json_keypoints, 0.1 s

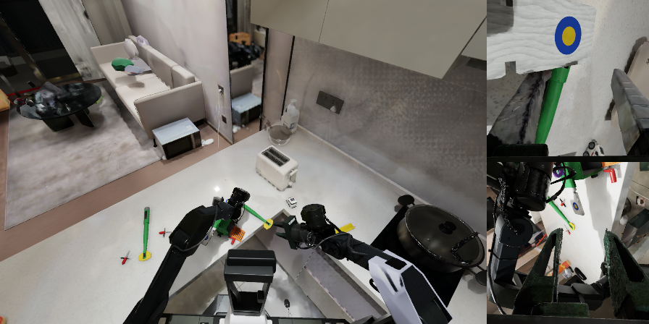R 298 -105 252, 40 67 -62, -58 -34 -74, 32. L 518 75 87, 71 7 -70, 70 -23 68, 56. Camera -50 2 966, 70 3 -72, 4 -100 0
{"right": {"points": [249.9, -185.2, 326.6, 313.4, -95.6, 271.6, 283.2, -113.5, 232.6]}, "left": {"points": [432.8, 66.6, 171.1, 544.0, 66.0, 112.2, 491.3, 83.2, 60.9]}}

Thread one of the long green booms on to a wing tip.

{"right": {"points": [250.0, -185.4, 326.4, 313.4, -95.5, 271.5, 283.2, -113.4, 232.5]}, "left": {"points": [424.7, 66.4, 174.6, 535.4, 64.8, 114.8, 482.3, 83.3, 64.0]}}
